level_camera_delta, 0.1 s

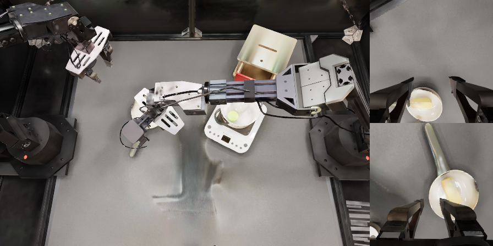R -95 702 273, -15 98 11, -74 -19 65, 27. L -256 626 394, 1 100 0, 43 0 91, 51. Camera 766, -2 94 35, 100 3 0

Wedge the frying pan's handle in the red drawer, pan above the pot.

R499534505500501498501 L500500500500500500501
